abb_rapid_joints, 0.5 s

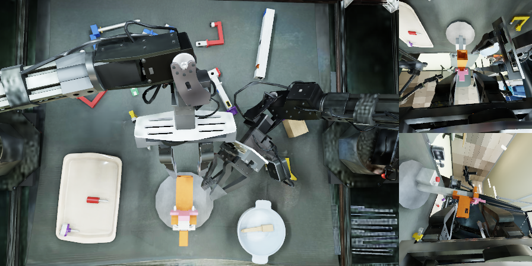R joints -19 12 42 106 77 111, -82 -51 180, -80 61 -3, -15 -16 98, 53. L joints 14 24 -25 -41 95 -83, -42 -4 238, -66 -5 -75, 7 -100 0, 36. Camera -3 -2 699, 7 -5 -100, 0 -100 5
T_ROB_R: MoveAbsJ [-18.6,12.0,42.0,105.5,77.4,111.5], vmax, fine, tool0;
T_ROB_R: g_MoveTo 53.2;
T_ROB_L: MoveAbsJ [13.9,24.1,-25.1,-41.4,95.2,-83.3], vmax, fine, tool0;
T_ROB_L: g_MoveTo 36.1;

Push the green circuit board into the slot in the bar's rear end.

T_ROB_R: MoveAbsJ [-20.7,10.3,42.2,100.5,77.4,103.0], vmax, fine, tool0;
T_ROB_R: g_MoveTo 53.8;
T_ROB_L: MoveAbsJ [20.1,21.9,-17.2,-35.4,89.5,-79.1], vmax, fine, tool0;
T_ROB_L: g_MoveTo 36.9;
